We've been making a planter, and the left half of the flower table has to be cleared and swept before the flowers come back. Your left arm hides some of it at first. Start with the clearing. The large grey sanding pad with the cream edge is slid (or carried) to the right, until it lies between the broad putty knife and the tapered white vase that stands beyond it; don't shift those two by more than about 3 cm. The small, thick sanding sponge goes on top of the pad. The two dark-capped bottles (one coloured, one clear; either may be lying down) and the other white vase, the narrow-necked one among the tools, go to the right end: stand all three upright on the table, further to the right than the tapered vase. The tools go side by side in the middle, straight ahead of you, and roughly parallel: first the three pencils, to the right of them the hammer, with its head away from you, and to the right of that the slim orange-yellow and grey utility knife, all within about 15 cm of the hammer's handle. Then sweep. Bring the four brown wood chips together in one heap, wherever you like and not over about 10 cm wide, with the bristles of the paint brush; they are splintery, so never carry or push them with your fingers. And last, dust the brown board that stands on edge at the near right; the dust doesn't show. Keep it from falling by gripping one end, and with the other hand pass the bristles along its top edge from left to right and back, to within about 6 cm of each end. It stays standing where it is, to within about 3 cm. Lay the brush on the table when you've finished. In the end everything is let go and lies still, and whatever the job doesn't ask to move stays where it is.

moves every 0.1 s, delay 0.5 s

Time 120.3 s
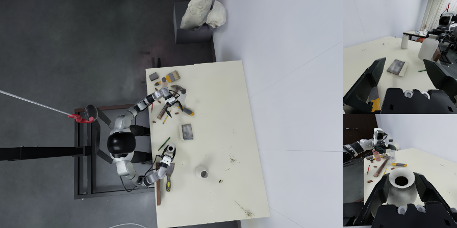C578 R503793256542518589590501457045e452806198 L513797309548507413413495451082e451798329

R515495465500512498490
R517496458500514499490
R513494468500511498490
R512493467500511498490
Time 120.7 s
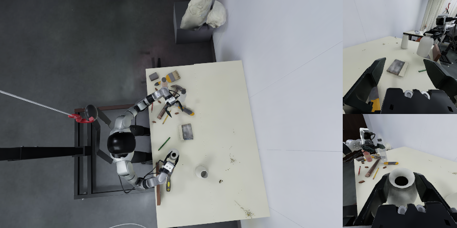C578 R509793244555519581583502444045e449806195 L513797309548507413413495451082e451798329

R512494464500512498490
R514494456499514498490
R510493467500510497490
R509492466499511497490
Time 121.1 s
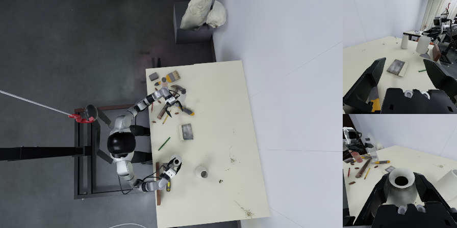C578 R513794234564521574575504434045e447805193 L513797309548507413413495451082e451798329

R509492463499512497490
R510493455499514497490
R508492465499511497490
R506491465499511497490
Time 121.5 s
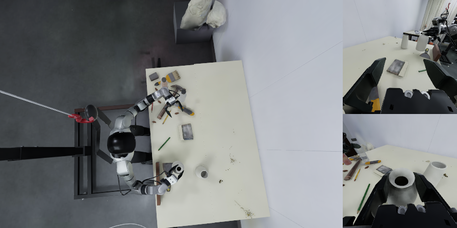C578 R517795222573522565566504425045e445803191 L513797309548507413413495451082e451798329

R505490462498512497490
R506491454498514497490
R505491464498511497490
R503490465498511497490
